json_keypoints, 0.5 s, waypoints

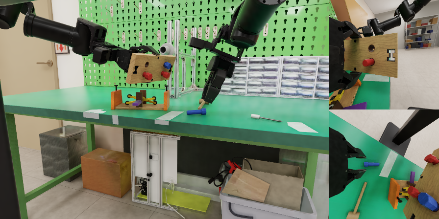R 484 -249 61, -16 33 -93, 89 45 1, 39. L 435 -70 161, 9 -94 -33, 6 34 -94, 96. Camera -280 -426 172, 90 40 -19, 41 -91 0
{"right": {"points": [502.4, -288.5, 172.7, 457.4, -262.1, 60.7, 510.0, -235.7, 61.3]}, "left": {"points": [424.7, 42.9, 201.0, 438.6, -50.0, 106.3, 431.8, -89.5, 215.3]}}

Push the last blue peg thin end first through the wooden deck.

{"right": {"points": [502.1, -281.9, 130.5, 455.6, -256.7, 18.6, 509.1, -228.7, 18.9]}, "left": {"points": [424.8, 43.0, 200.8, 437.5, -56.9, 125.8, 433.2, -82.2, 195.7]}}
